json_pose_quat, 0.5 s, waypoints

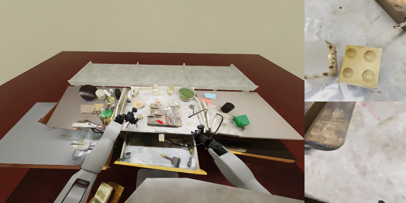R 421 -295 381, 74 18 -64, 24 -97 0, 34. L 577 224 357, 50 -44 -74, -66 -75 -1, 78. Base. Camera 160 60 1114, 63 0 -77, 0 -100 0
{"right": {"position": [0.421, -0.295, 0.381], "rotation": [0.051, -0.900, -0.109, -0.419], "gripper": 0.034}, "left": {"position": [0.577, 0.224, 0.357], "rotation": [0.124, 0.872, -0.333, 0.337], "gripper": 0.078}, "base": [0.000, 0.000, 0.000]}

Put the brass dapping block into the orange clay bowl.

{"right": {"position": [0.421, -0.295, 0.382], "rotation": [0.051, -0.900, -0.109, -0.420], "gripper": 0.035}, "left": {"position": [0.600, 0.202, 0.310], "rotation": [0.140, 0.856, -0.389, 0.311], "gripper": 0.077}}
